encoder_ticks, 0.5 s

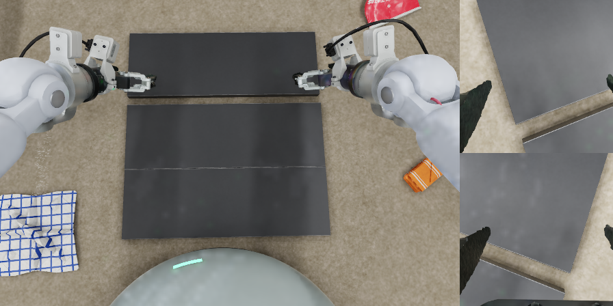R joints -35 54 -20 57 55 -28 -6, 580 -273 71, 50 25 -83, 24 -96 -15, 101. L joints 23 -62 36 -53 -61 28 3, 610 142 73, 46 -33 -83, -38 -91 15, 101. Camera 287 -38 732, 17 -3 -99, -9 -100 2
1654,2665,1822,2701,2668,1727,1981,101,2315,1339,2453,1446,1353,2363,2081,101

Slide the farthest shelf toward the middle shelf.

1660,2668,1821,2693,2667,1726,1980,101,2310,1336,2455,1456,1353,2363,2079,101
